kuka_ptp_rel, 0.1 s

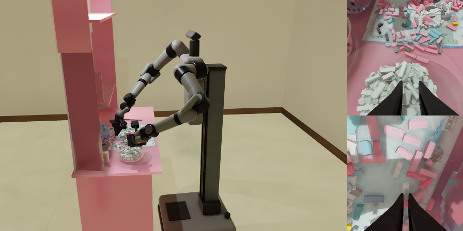R joints -44 30 -73 -83 -21 29 -45, 516 -96 34, 21 7 -98, 93 29 22, 6. L joints 2 72 -25 -113 18 -7 -46, 411 171 84, 17 -76 -63, -98 -16 -6, 20. Torso joints 659. Base. Camera 440 1812 850, -15 -93 -34, -99 16 0

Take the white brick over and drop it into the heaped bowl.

R: PTP_REL {A1 -0.77, A2 1.57, A3 -0.15, A4 -3.03, A5 1.95, A6 0.42, A7 -0.09}
R: GRIP(0.0)
L: PTP_REL {A1 -0.24, A2 0.05, A3 0.00, A4 -0.49, A5 0.40, A6 0.06, A7 0.00}
L: GRIP(20.7)
SET_base({forward 0.0, left 0.0, turn_left 0.05})
